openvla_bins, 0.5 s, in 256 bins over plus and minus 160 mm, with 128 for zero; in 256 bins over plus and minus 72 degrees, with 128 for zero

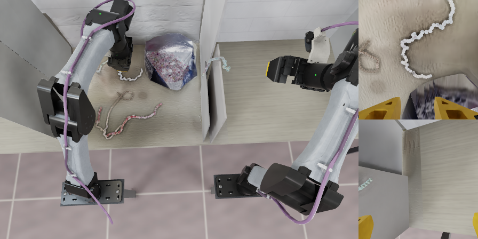R 283 -125 655, -34 -25 91, 93 8 36, 93. L -191 -200 859, -6 17 98, 11 -98 18, 27. Camera 878, 0 -30 -95

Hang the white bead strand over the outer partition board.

128 128 128 128 128 128 255 124 137 161 130 130 120 76
